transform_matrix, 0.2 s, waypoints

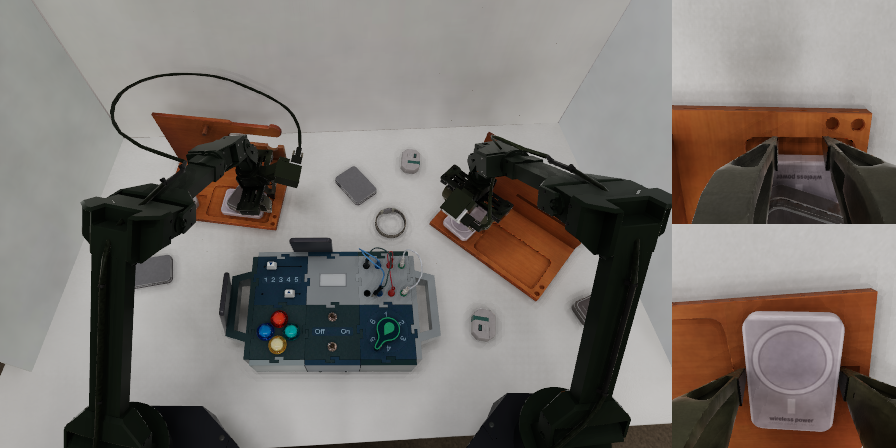R 438 -290 31, -5 -4 -100, 75 66 -7, 66. L 491 155 30, -2 -14 -99, -99 16 -1, 29. Camera -3 -1 871, 46 0 -89, -3 -100 -2
right matrix: -0.662 0.747 -0.050 0.438 0.749 0.661 -0.041 -0.290 0.002 -0.065 -0.998 0.031; gripper: 0.066
left matrix: -0.162 -0.987 -0.019 0.491 -0.976 0.163 -0.143 0.155 0.144 -0.005 -0.990 0.030; gripper: 0.029

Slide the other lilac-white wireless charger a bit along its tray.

right matrix: -0.580 0.814 -0.036 0.431 0.814 0.580 -0.028 -0.291 -0.002 -0.046 -0.999 0.057; gripper: 0.053
left matrix: -0.176 -0.984 -0.027 0.491 -0.973 0.178 -0.145 0.158 0.147 0.000 -0.989 0.029
